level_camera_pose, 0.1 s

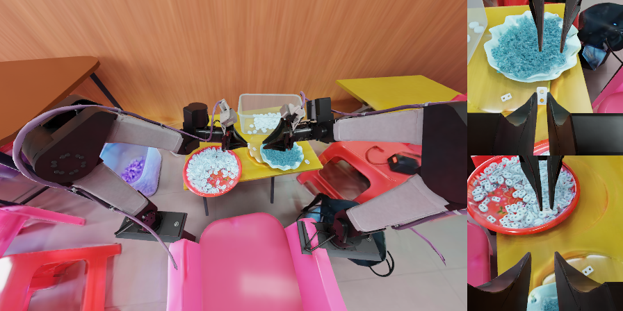R 104 421 360, -98 19 4, 3 -2 100, 22. L 25 422 367, 98 18 5, 5 0 -100, 9. Camera 549, -3 81 59, 100 4 0
R526605340402519504503498600022 L506605342598518505505500400009

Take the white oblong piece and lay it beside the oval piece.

R524605338402517501501501600022 L509606340598518500500500400000
